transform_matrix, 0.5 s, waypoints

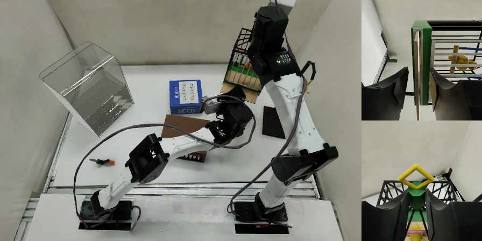R 500 -264 470, 92 -38 -9, -38 -92 -2, 22. L 412 -205 260, 100 3 -5, 5 -3 100, 33. Camera -80 2 882, 50 1 -87, 1 -100 -1
right matrix: 0.081 -0.380 0.921 0.500 -0.050 -0.925 -0.377 -0.264 0.995 -0.016 -0.094 0.470; gripper: 0.022
left matrix: -0.026 0.054 0.998 0.412 0.999 -0.032 0.028 -0.205 0.033 0.998 -0.053 0.260; gripper: 0.033

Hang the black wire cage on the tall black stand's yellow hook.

right matrix: 0.087 -0.380 0.921 0.499 -0.045 -0.925 -0.377 -0.264 0.995 -0.008 -0.098 0.470; gripper: 0.000
left matrix: -0.040 0.044 0.998 0.380 0.999 0.011 0.040 -0.188 -0.009 0.999 -0.044 0.283; gripper: 0.034
